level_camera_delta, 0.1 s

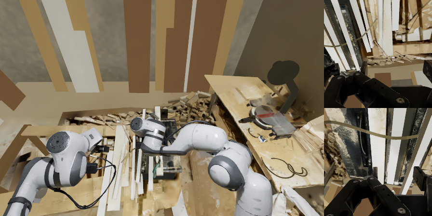R -54 938 659, 15 89 42, -98 18 -2, 59. L -307 747 435, 0 89 45, -100 -2 3, 88. Camera 1136, 2 71 70, 100 -3 0

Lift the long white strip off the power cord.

R452538524501500497494
